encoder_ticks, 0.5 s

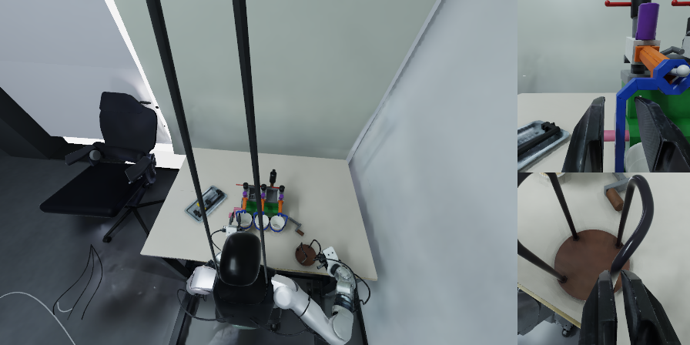R joints 46 -63 -39 -7 49 9 51, 174 -320 88, 66 39 -64, 51 -86 0, 6. L joints -12 26 -34 -14 -7 -12 42, 318 85 151, 96 -1 28, -1 -100 -1, 23. Camera -124 -46 1026, 63 4 -77, 9 -100 2
2570,1331,1610,1973,2611,2151,2629,6,1910,2338,1658,1884,1965,1911,2527,23

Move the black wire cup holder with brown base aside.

2597,1322,1563,1953,2632,2181,2640,0,1910,2338,1658,1884,1965,1911,2527,24
